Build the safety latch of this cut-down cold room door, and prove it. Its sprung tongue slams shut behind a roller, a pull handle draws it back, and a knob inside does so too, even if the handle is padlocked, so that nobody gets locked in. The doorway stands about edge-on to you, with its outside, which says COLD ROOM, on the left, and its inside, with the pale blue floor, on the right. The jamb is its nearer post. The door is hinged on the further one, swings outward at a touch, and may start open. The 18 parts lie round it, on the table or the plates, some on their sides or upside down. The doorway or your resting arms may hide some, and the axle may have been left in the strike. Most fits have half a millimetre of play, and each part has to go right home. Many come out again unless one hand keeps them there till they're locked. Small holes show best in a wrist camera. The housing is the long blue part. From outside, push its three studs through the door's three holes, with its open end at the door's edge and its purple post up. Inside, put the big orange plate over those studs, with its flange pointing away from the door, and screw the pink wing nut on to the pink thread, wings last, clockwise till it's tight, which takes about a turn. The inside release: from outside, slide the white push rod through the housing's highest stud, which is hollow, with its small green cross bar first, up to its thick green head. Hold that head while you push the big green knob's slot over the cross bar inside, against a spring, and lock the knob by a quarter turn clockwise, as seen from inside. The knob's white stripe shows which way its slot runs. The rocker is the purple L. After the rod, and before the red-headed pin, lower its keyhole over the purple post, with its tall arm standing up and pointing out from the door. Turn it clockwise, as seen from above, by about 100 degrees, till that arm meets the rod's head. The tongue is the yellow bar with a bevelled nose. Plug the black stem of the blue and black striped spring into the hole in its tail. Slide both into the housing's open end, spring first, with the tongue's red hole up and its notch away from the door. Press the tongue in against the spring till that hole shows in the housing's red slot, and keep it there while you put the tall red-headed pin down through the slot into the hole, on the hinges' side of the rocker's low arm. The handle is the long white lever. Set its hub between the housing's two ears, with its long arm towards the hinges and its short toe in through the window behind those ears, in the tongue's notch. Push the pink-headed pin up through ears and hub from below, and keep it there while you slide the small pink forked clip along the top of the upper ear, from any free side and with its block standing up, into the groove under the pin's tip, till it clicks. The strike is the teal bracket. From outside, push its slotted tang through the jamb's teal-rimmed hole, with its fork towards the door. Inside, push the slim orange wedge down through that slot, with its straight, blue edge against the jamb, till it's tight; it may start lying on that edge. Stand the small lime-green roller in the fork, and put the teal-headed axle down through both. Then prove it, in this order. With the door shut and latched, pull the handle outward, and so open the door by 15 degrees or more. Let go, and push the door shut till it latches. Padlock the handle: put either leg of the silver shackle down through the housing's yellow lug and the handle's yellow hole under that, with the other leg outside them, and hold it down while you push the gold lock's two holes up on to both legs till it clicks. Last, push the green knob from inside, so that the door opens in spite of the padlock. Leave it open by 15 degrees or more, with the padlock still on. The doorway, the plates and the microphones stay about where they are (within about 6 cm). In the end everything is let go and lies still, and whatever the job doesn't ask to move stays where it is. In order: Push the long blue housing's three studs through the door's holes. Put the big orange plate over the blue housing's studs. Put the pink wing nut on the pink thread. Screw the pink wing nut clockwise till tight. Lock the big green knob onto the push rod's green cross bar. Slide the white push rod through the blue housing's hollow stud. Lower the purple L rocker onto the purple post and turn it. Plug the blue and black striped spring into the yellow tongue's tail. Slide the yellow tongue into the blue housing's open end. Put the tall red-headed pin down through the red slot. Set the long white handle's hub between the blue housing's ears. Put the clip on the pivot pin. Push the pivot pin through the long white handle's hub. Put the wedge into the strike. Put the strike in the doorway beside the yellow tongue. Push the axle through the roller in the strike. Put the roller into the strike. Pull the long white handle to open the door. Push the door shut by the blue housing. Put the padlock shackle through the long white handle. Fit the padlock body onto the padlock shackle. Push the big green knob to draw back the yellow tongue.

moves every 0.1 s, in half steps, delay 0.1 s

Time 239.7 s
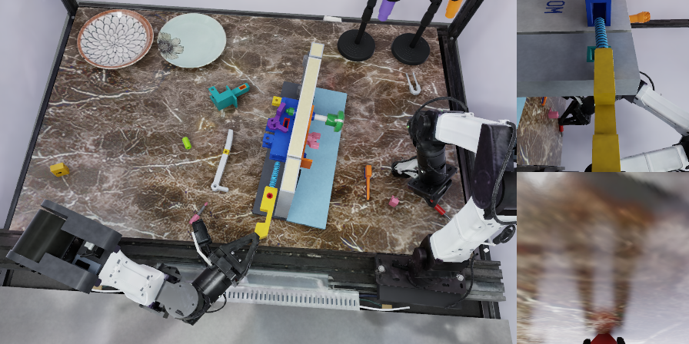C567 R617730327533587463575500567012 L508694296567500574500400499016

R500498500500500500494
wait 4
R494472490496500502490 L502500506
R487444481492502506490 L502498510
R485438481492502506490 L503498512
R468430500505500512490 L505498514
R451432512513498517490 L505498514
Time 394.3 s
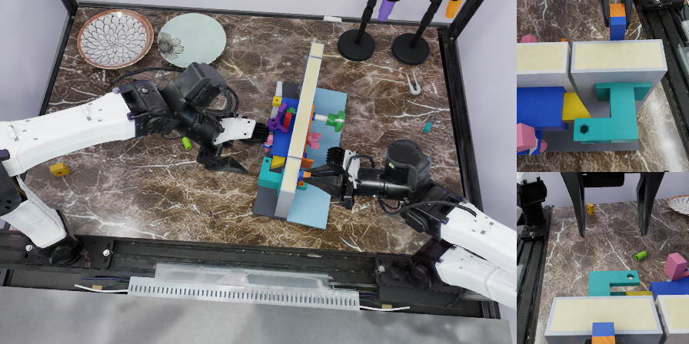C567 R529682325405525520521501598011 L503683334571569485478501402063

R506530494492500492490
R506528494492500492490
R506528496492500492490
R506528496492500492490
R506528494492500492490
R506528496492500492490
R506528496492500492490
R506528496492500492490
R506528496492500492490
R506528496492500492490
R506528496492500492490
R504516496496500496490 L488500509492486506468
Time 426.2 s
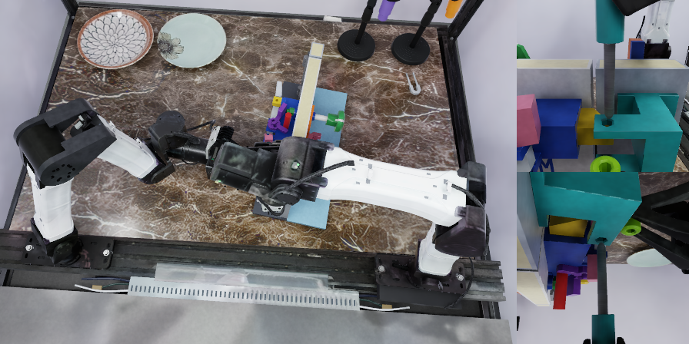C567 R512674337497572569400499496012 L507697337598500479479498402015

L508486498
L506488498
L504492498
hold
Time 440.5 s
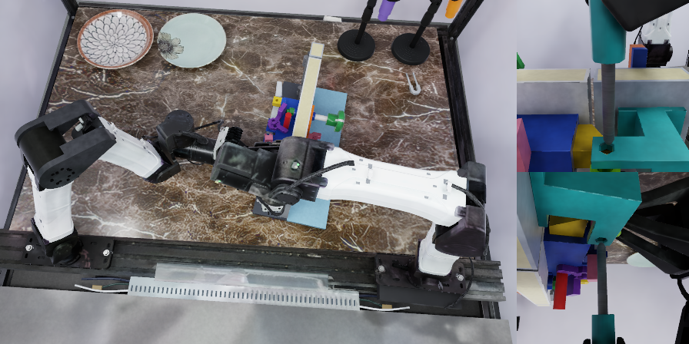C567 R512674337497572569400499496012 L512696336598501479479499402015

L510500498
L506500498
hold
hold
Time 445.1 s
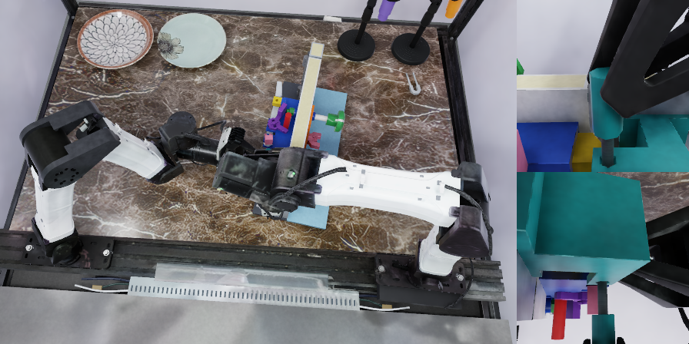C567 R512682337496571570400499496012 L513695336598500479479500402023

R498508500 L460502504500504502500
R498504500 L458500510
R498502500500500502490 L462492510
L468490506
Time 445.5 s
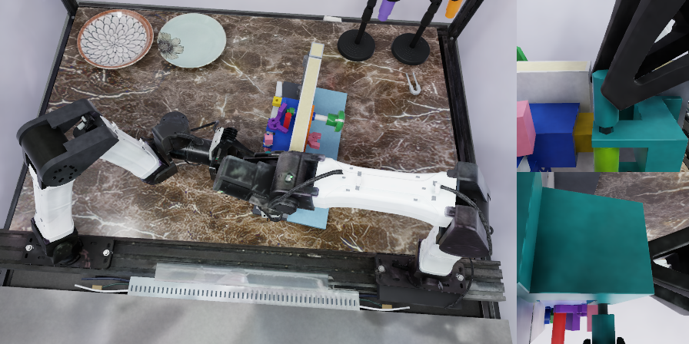C567 R512685337497571570400499496012 L509697337598500479479500402023

R498498500 L470494503500502502500
R498500500 L472496503
R500502500 L476496503
R500506500498500500490 L482496503
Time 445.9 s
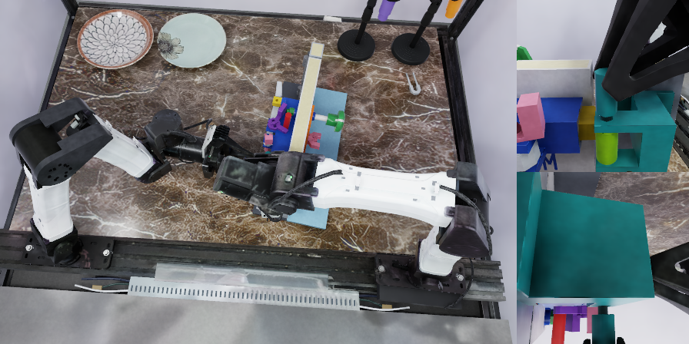C567 R512685337497571570400499496012 L505696338598500479479500402023

R500508500 L488496503
R500506500 L490498500
R500506498 L490498500
L490498500
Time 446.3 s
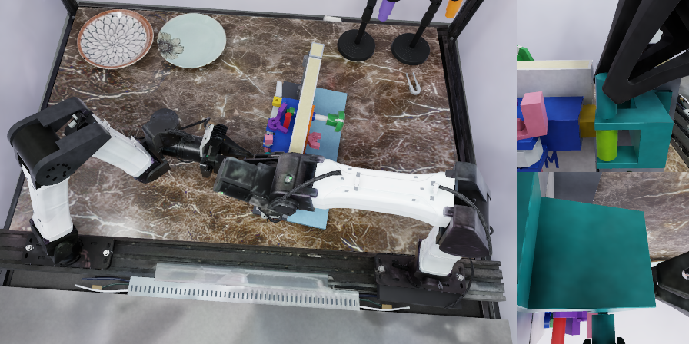C567 R512686337497571570400499496012 L504696338598500479479500402023

L492498500
L496502500
L498508498
L500512500
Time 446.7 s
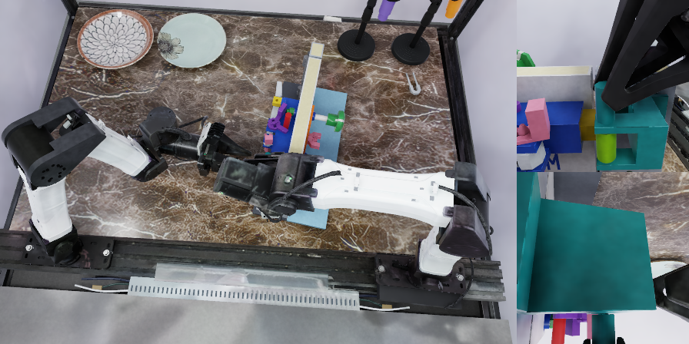C567 R512686337497571570400499496012 L503694338598499478478500402023

L500508500
L500504502
hold
hold
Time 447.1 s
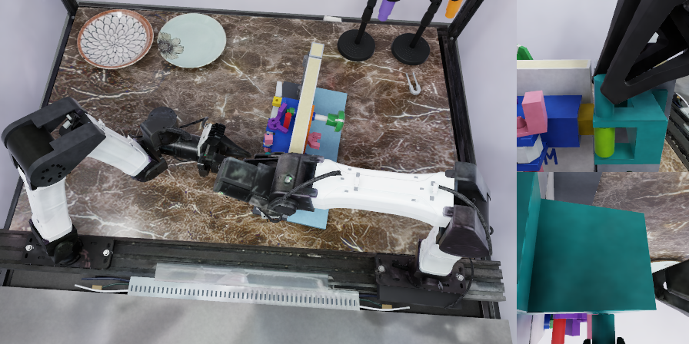C567 R512686337497571570400499496012 L503696338598501478478499402023

R500502500500498500523
R500502500500498500523
R500500500500500500520
R496494500
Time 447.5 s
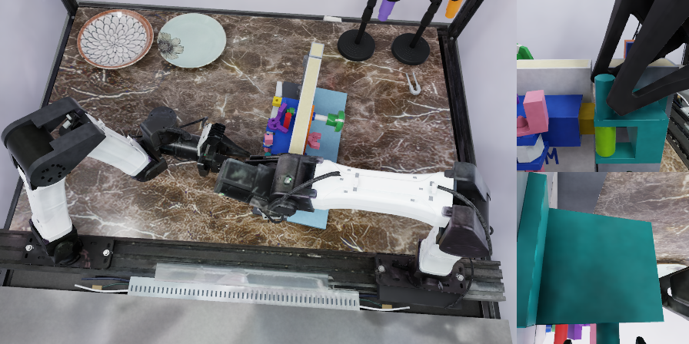C567 R513687337497572570400500496033 L503696338598501478478499402023

R494492500
R494492502
R494492502
R494492502
R499476484
R502462466500500502500
R502448452
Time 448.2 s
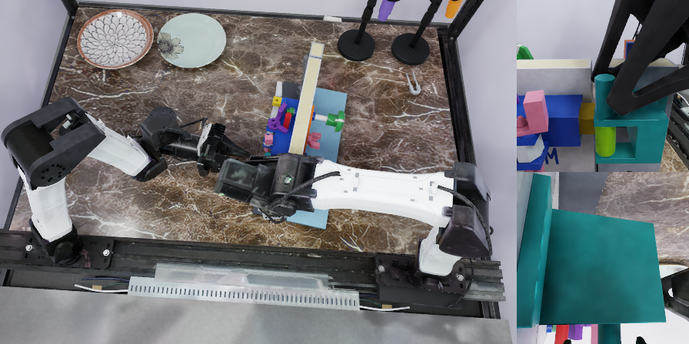C567 R513686336498572570400501496034 L503696338598501478478499402023

R499440444500500504500
R504456458
R509476478
R514494493
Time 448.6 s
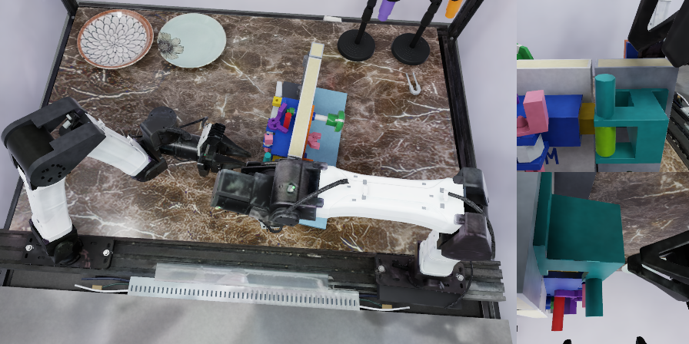C567 R511679330495572569400498494034 L503696338598501478478499402023

R510494498
R506492498
R504492498
R502492498
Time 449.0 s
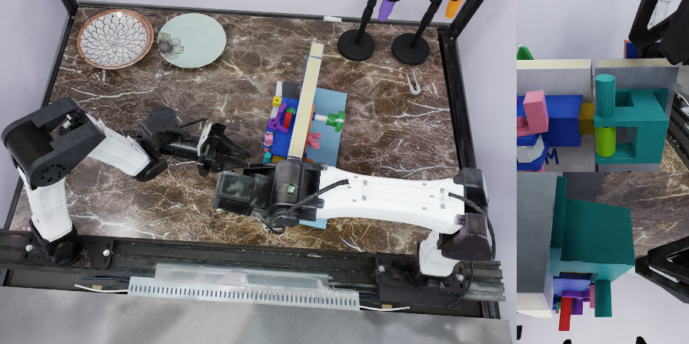C567 R513679329497573568400499496034 L503696338598501478478499402023

R500492500
R500492500
R500494500
R500494500
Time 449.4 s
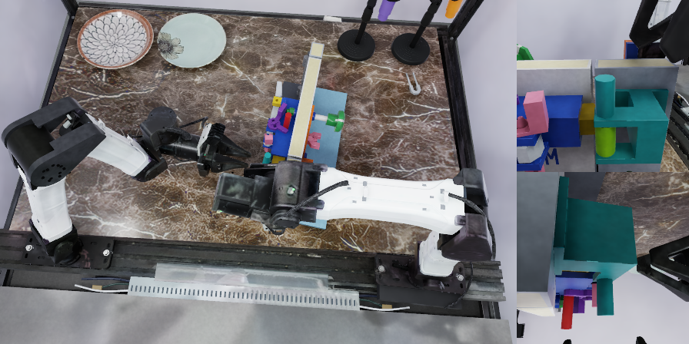C567 R513679329497572569400499496034 L503696338598501478478500402023

R500496500
R500496500
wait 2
R521482515494512508509 L482490505484492503509
R543468528487524517509 L462482508470484507509
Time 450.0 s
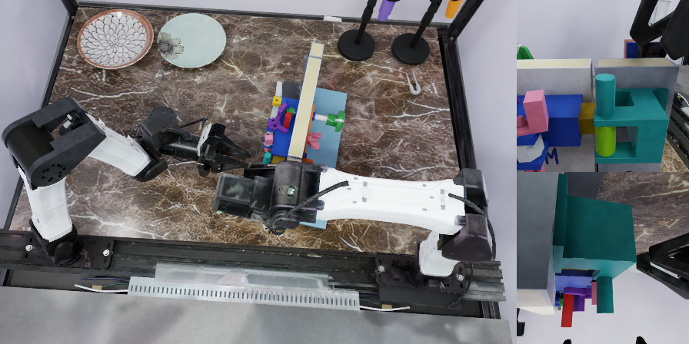C567 R513679329497572570400499497035 L503696338598501478478499402024

R543468528487524517505 L462482508472484507507
R554464533483532521500 L454464510466480506500
R558468529481534521500 L453460512460476504500
R545484522483528515500 L458476510462478508500
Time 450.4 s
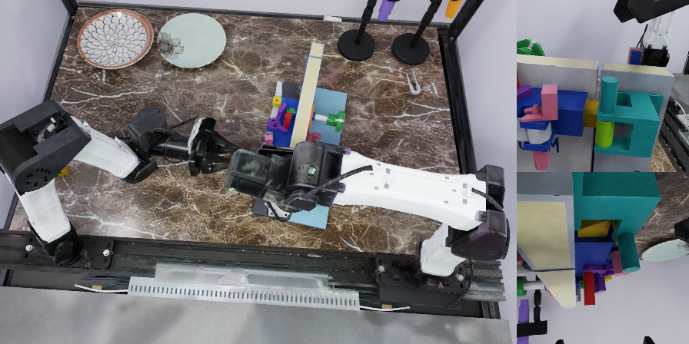C567 R519671334498573568401489509042 L498693339599501484484488402032

R549482524481530517500 L467480518456478506500
R553478525481534519500 L475484527450478506500
R558474531481540525500 L484498537442478507500
R564470533481544527500 L492500544440478507500
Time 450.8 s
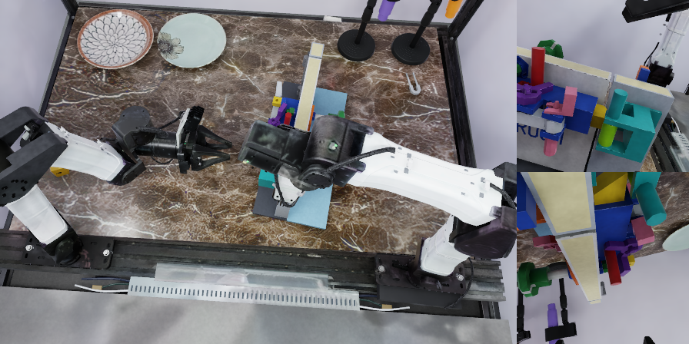C567 R526665339502576565405481525042 L493689341600500493493471405032

R562478531481544527500 L500500544442480505500
R558484529481544525500 L506498546444480503500
R556496529481544523500 L508494550446480499500
R554506529483544523500 L508496550446480497500
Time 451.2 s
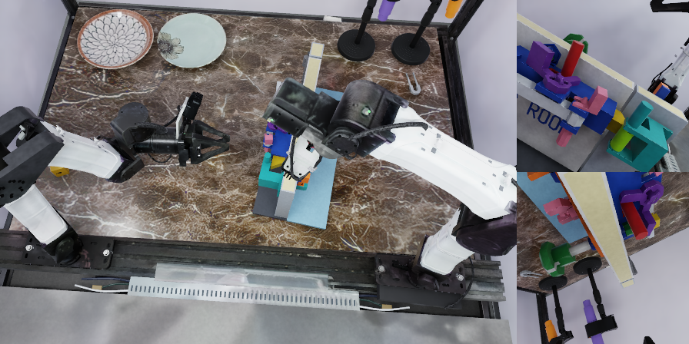C567 R536659346506579561417470546042 L493688346600501501501449414032

R552516531483544523500 L507500552444480497500
R550520532483544525500 L506494550446480495500
R548526534485546527500 L509490552446480493500
R548530532485546529500 L509490554446480493500
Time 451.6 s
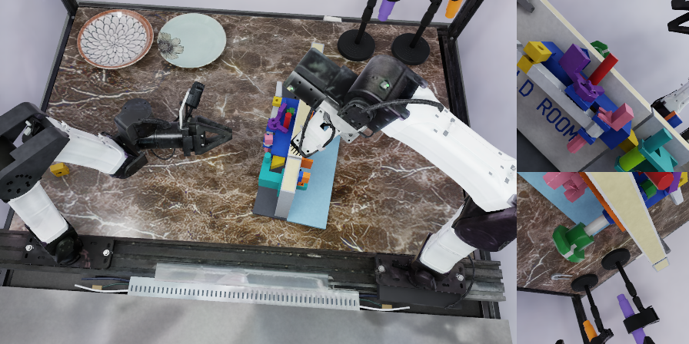C567 R545659352512582555433466565042 L494689351600502508507429430032

R546540532485546529500 L509494556446480493500
R544550532485546529500 L507496556444480493500
R540558534487546529500 L507496556443480491500
R536558538487546531500 L507498554443480491500
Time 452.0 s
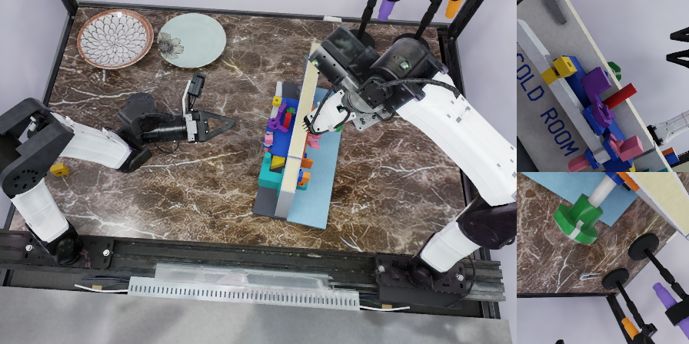C567 R555662357516586549454462580042 L495688358599501515509414449032

R534556538489546531500 L513502559443480489500
R534554540492548532500 L519506563443480489500
R532554538493546530500 L534516572447482489500
R530554537493544530500 L542524576449484488500
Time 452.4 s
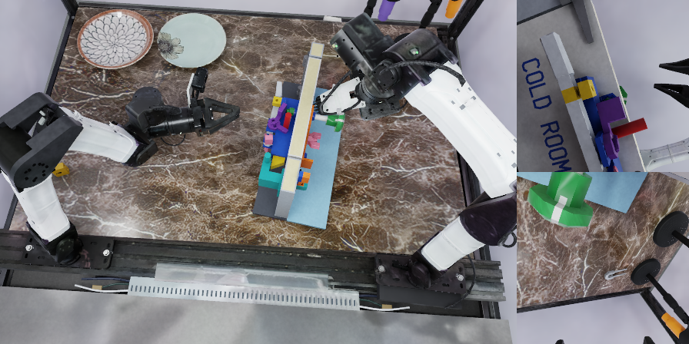C567 R564667363518589542479461590042 L498688365598502522508404472032

R517546529495534526500 L537522564459486490500
R513544529495530524500 L541524562464488492500
R513544529495528524500 L547522560467490490500
R518548531493530524500 L555522565469490489500
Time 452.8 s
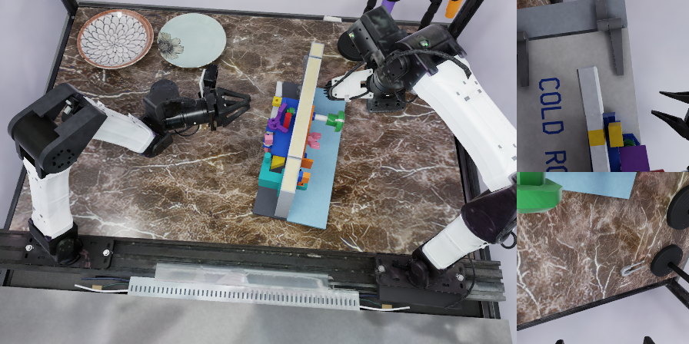C567 R569671367518590539499460592042 L504693375596503527505400491032

R528556537493536524500 L540518544476492493500
R532562540493542526500 L521508521484494497500
R534570546491546528500 L508494504490496496500
R537574550491548530500 L508488502496498496500
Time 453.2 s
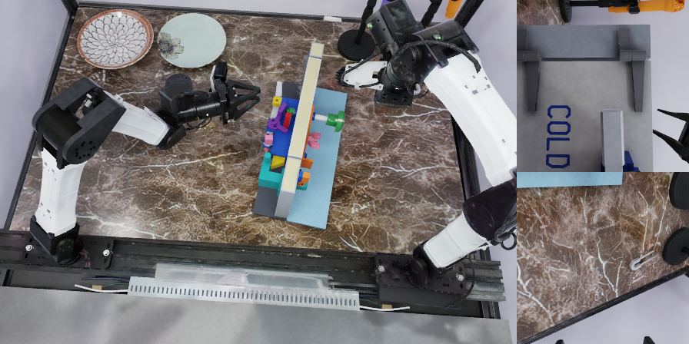C567 R576673371517591537520460590042 L509697383595503530503400502032

R537578552491546530500 L508488500
R537578550493546530500 L508488500
R537576550494546532500 L506488502
R539576552496548532500 L506490500
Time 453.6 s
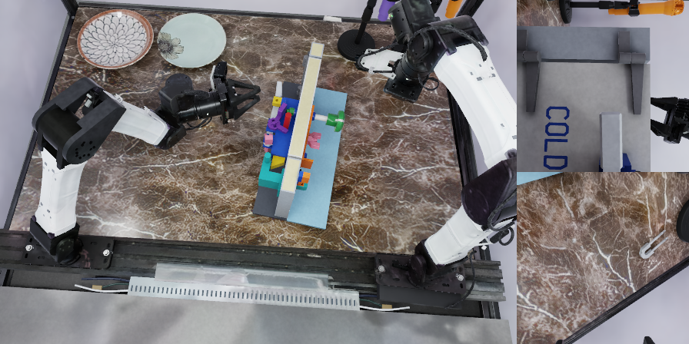C567 R585679377516593532545464582042 L509697383595503530502400503032

R541576554496548532500 L506492498
R541576554496548532500 L504496498
R541576554498546534500 L502496498
R543572556500546534500
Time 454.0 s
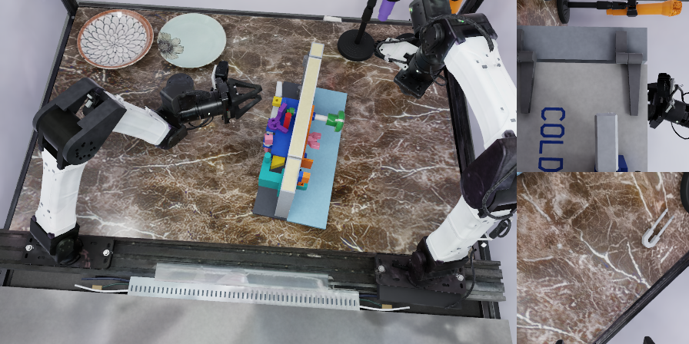C567 R594686384514595528567470568042 L510696383595502530501400504032

R545566560502548536500
R545566562502548536500
R545562566504548536500
R545560568506546536500 L500496500
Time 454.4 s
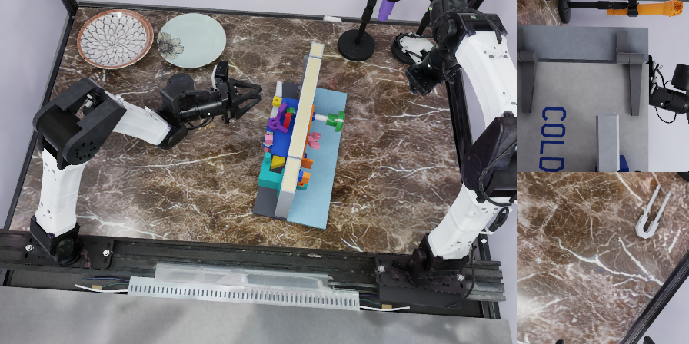C567 R604694390510596524584479550042 L510696383595503531501400504032

R543556566508544534500 L500496500
R539552560508538532500 L500496500
R533548554505532528500 L500496500
R516538541505522524500 L500496500
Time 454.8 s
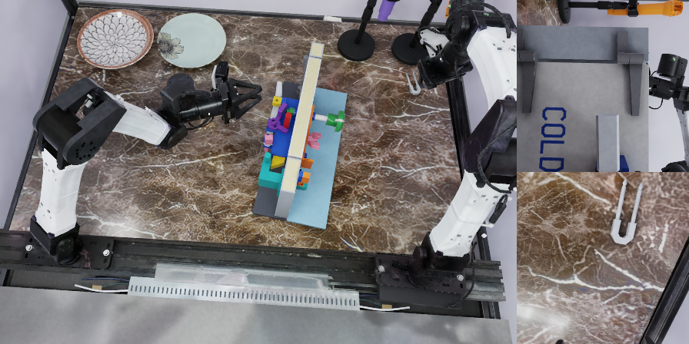C567 R612700396506597524595487530042 L510696383595503531501400504032

R512534537505518520500 L500496500
R510532532505516520500
R512532533505514520500
R516534531503514518500
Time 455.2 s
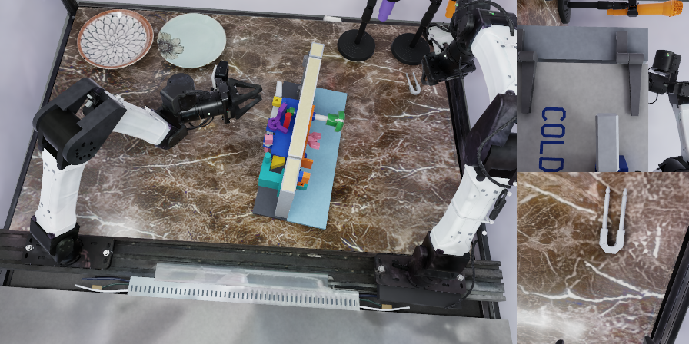C567 R615702400503597525597491520042 L510696383595503531501400504032

R513534529503512518500
R509534528503510516500
R507534526503510516500
R509534528503510516500
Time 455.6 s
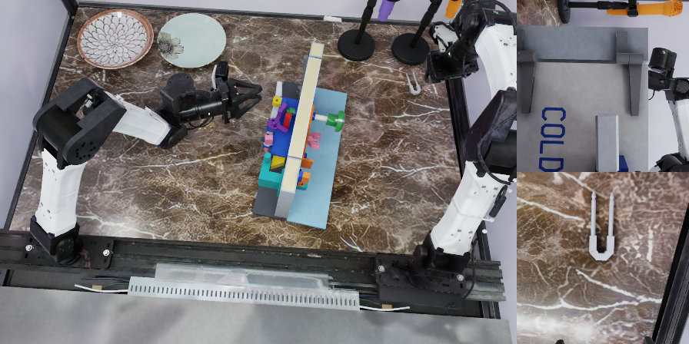C567 R618703401502597525599494515042 L510696383595503531501400504032

R507530526503508516500
R505528522503504514500
R501526518503502512500
R497524516503502512500
